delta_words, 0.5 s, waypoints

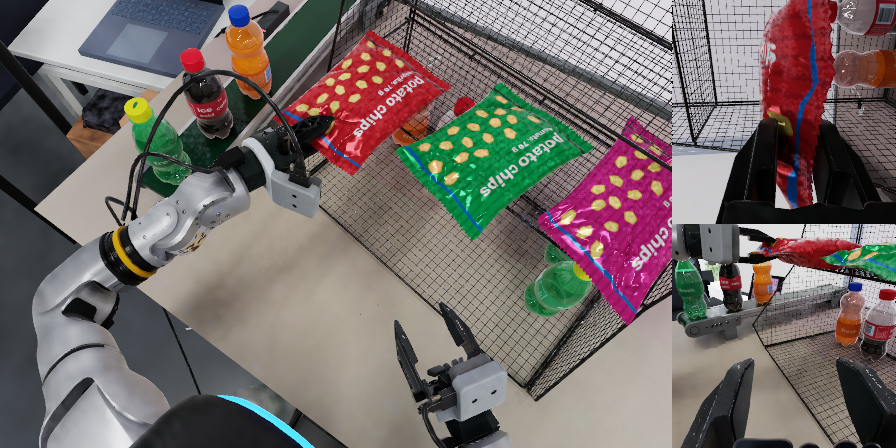R 99 504 125, -37 0 93, 93 1 37, 53. L -12 444 351, 79 10 61, -7 99 -7, 17. Camera 684, 0 90 44, 100 0 0

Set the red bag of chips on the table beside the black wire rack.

R right 0 tipaway 0 open 1 L left 64 down 6 near 59 tipaway 1 cw 1 tipright 2 close 4
